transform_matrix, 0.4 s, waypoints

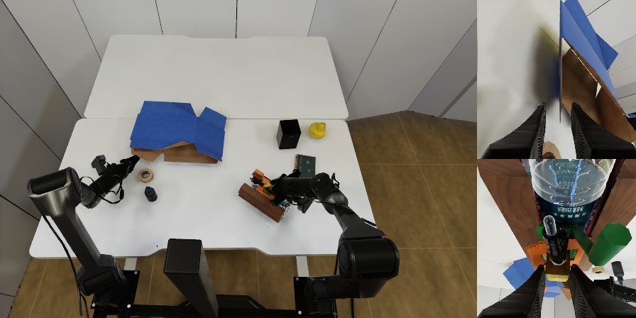R 306 -167 138, 38 53 -76, -82 58 0, 22. L 432 343 63, 87 -39 -31, 1 -62 79, 23. Camera -144 -48 997, 54 0 -84, 4 -100 3
right matrix: -0.440 -0.815 0.376 0.306 -0.620 0.579 0.529 -0.167 -0.650 0.000 -0.760 0.138; gripper: 0.022
left matrix: 0.498 0.010 0.867 0.432 0.687 -0.615 -0.387 0.343 0.530 0.788 -0.313 0.063; gripper: 0.023

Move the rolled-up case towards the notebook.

right matrix: -0.514 -0.706 0.488 0.295 -0.521 0.709 0.476 -0.224 -0.681 -0.010 -0.732 0.144; gripper: 0.000
left matrix: 0.497 0.010 0.868 0.432 0.688 -0.615 -0.386 0.343 0.529 0.789 -0.313 0.063; gripper: 0.024
